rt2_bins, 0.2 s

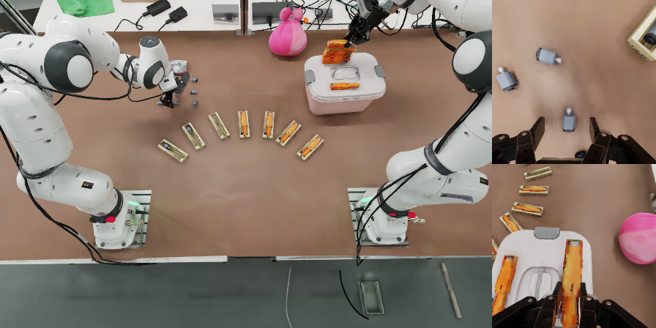R 626 -413 259, -2 43 -90, 100 5 0, 24. L 518 350 22, 0 0 -100, -94 35 0, 62. Camera -233 21 1052, 38 -1 -93, -2 -100 0

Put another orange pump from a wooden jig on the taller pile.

0 128 126 123 128 128 128 254 128 128 124 128 128 129 140
